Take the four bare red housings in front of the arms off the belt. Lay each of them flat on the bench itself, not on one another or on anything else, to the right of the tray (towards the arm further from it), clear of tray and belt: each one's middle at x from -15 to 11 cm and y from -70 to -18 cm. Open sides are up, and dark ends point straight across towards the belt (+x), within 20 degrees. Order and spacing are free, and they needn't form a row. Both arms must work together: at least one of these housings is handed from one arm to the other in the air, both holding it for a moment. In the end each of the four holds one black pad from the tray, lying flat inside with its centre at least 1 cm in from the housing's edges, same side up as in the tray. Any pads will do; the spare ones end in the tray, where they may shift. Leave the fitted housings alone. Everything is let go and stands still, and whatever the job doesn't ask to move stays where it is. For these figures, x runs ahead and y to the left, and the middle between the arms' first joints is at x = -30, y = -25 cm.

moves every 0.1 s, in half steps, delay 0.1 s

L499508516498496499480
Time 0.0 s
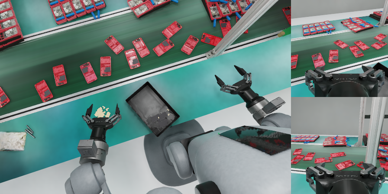C579 R590659313455523587589503545103e656606171 L456652273500555584600500500102e498611130

L497516535494492500480
L500528576488486498485e411554553
L500538608484480499495e299506575
L506546624482480498500
L498568628474474496500e242480683
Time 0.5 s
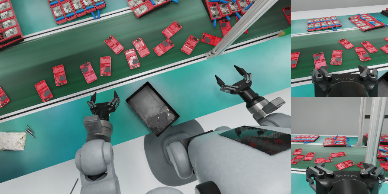C579 R590659313455523587589503545103e656606171 L454657289491560579599499513082e478618143

L492578639470470496500e295516734
L480584643467466498500e358542759
L475580646467466498500e423554759
L476572650470468496500e477558749
L482564652475470494500e517552729
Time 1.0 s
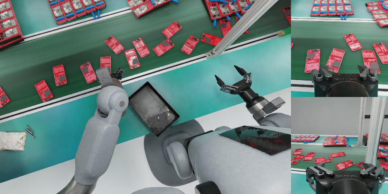C579 R590659313455523587589503545103e656606171 L454672320479576562593497536082e446624188

L484560640480472491500
L482564627480470489500
L484564625479470487500e559494673
L483566616481472487500e552468662
L475564610482472490500
